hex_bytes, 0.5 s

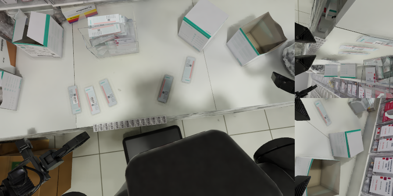R 434 495 209, -47 57 67, 81 -1 58, 103. L -249 658 -32, 75 27 60, 21 -96 16, 25. Camera 695, 0 98 19, 100 0 0

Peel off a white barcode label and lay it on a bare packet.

8008008008008008000007FE6FA8B68067FA7FEB2E
